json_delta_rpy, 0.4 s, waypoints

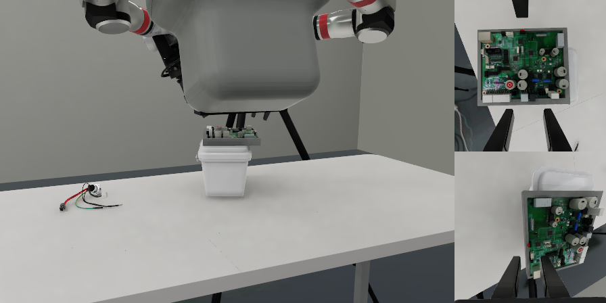R 354 -246 217, 10 23 -97, 36 90 25, 27. L 405 -90 224, -19 -48 -86, -93 37 0, 39. Camera -839 360 382, 90 -38 -20, -39 -92 0

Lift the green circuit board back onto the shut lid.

{"right": {"rotation": {"roll": 0.0, "pitch": 0.1, "yaw": 0.8}}, "left": {"position": {"x": 1.6, "y": 0.7, "z": 1.5}, "rotation": {"roll": -0.1, "pitch": -0.1, "yaw": 0.7}, "grip": 0.46}}
